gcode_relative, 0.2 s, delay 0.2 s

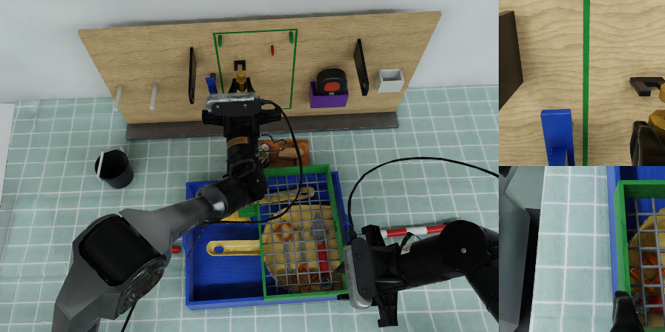R 148 -132 163, -2 56 -83, 100 5 1, 34. L 517 31 193, 100 3 -7, 3 -100 -1, 19. Camera 12 -9 858, 45 3 -89, 0 -100 -4

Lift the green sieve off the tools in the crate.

T2 G91 G1 X1.0 Y0.0 Z0.2 A0.0 B0.0 C0.0 S0.0
